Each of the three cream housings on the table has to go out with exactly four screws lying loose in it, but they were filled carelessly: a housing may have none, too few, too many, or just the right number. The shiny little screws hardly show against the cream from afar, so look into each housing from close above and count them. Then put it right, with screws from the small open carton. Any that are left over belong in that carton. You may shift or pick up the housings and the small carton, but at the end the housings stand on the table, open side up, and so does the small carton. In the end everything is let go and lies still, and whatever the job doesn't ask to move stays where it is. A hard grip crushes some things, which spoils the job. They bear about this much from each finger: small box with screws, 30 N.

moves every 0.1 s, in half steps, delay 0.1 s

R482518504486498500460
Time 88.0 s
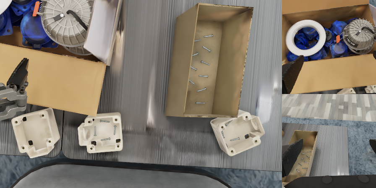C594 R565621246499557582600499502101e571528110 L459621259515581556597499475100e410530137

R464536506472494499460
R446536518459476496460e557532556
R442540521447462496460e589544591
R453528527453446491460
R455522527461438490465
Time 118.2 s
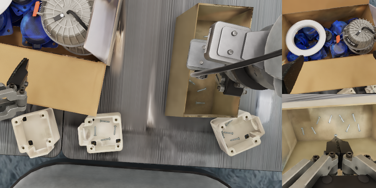C594 R538666254494600501516500599001e590514231 L459621259515581556597499475100e410530137

hold
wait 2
R502482500
R504462500
R498442502
R490430499
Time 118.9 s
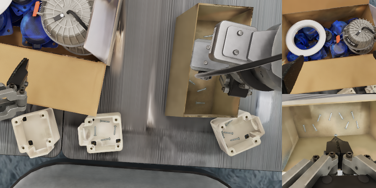C594 R539659253495600501517500599001e593511231 L459621259515581556597499475100e410530137

R449432475507498509499
R414438453514498515499e526480495
R389450426515498523499e517500488
R389456428517498524499
R393470423513500525499
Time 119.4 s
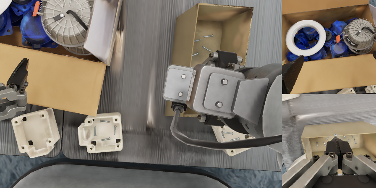C594 R521645245483597515517488598001e599508229 L459621259515581556597499475100e410530137

R383476424509498529499
R382488433507498527499
R382498437503498524499e461546490
R379512443500496520499e439552497
R388528452498494514499
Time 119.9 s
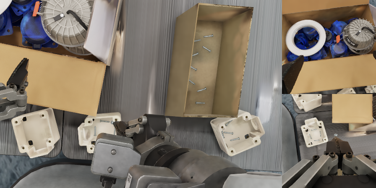C594 R490642230461590520518486597001e592519224 L459621259515581556597499475100e410530137

R397550463497496508499
R399564477496496504499
R414582489
R430590504498498500499e413560459
R463574508e443546458
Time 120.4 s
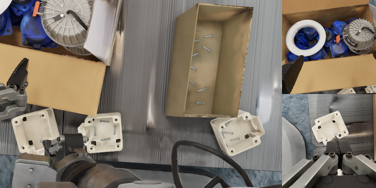C594 R465658224455588516514490598001e573532221 L459621259515581556597499475100e410530137

R483554510
R493528507
R498510502
hold
hold
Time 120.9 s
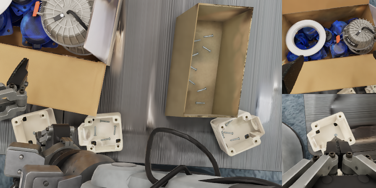C594 R463665225456589516515490598001e564538216 L459621259515581556597499475100e410530137

hold
R492512501
R486526502
R482536504
R483544506
R487542508e466524464
R491538507e475528453
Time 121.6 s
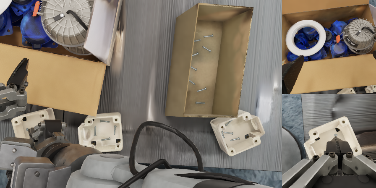C594 R458673226456588516514489598001e558541212 L459621259515581556597499475100e410530137

R494528505496502498514
R494516503498502500511
R499506506500504500508
hold
hold
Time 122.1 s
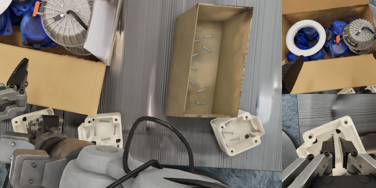C594 R457677227456589516515490598011e556544205 L459621259515581556597499475100e410530137

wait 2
R506488497
R511476495
R522450496
R526432495
R540408496502502502500e604484496
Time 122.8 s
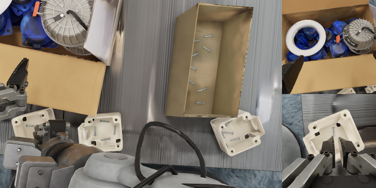C594 R463669225458589515515490598011e567542206 L459621259515581556597499475100e410530137

R550392494502504504500e617478487
R563390501502508504500
R570396510504508504500
R581410527506510499500
R592424534506510495500
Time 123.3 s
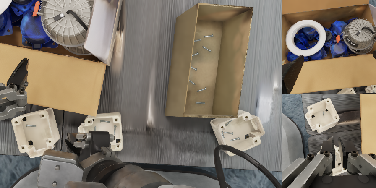C594 R484647227461589521522487597011e593534205 L459621259515581556597499475100e410530137

R596440546503508490500
R601454555502508486500e561442519
R602466563500508484500e546442531
R608480563496506478500
R608496566491506477500
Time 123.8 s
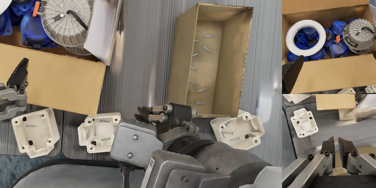C594 R511638239476595522527485595011e607520210 L459621259515581556597499475100e410530137

R605506575489504477500
R610524580487504477500e487430582
R608536583488504479500
R590550570490502483500
R571560557491504487500
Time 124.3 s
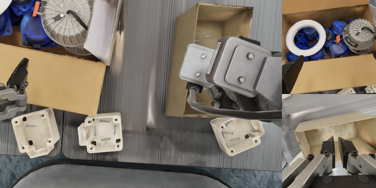C594 R534644255492599510528493596011e605508224 L459621259515581556597499475100e410530137

R540548532493502493500e460496537
R522534520e465492532
R511516511
R509504507
R505498506
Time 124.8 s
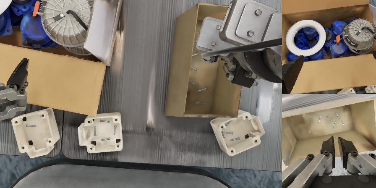C594 R539652259495600506529495596011e599507230 L459621259515581556597499475100e410530137

R502498504
hold
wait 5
R498516502
R498532502
R500556498
